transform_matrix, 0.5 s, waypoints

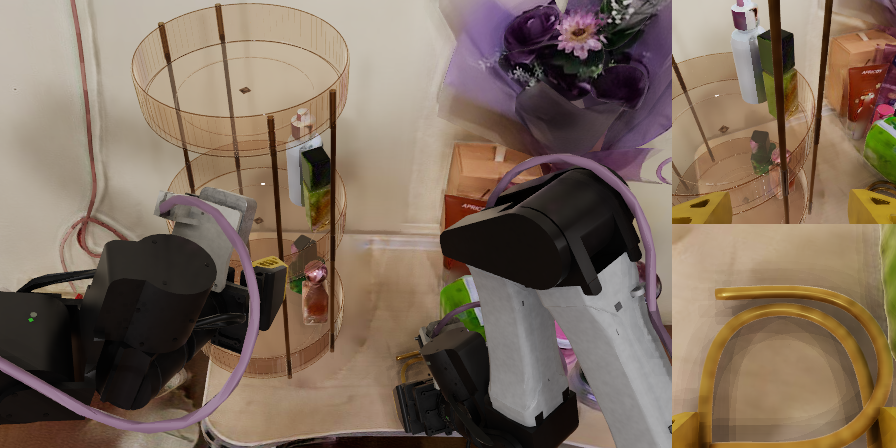R 275 -132 25, 68 20 -71, 31 -95 2, 69. L 210 83 336, 89 -34 -30, -36 -93 -1, 47. Camera -225 -15 806, 72 2 -69, 3 -100 0
right matrix: 0.668 0.307 0.678 0.275 0.229 -0.952 0.204 -0.132 0.708 0.019 -0.706 0.025; gripper: 0.069
left matrix: 0.277 -0.360 0.891 0.210 -0.119 -0.933 -0.340 0.083 0.954 -0.012 -0.301 0.336; gripper: 0.047

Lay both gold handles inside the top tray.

right matrix: 0.609 0.364 0.705 0.276 0.250 -0.931 0.265 -0.088 0.752 0.015 -0.658 0.193; gripper: 0.062
left matrix: 0.250 -0.342 0.906 0.212 -0.099 -0.940 -0.328 0.087 0.963 -0.008 -0.269 0.348; gripper: 0.048
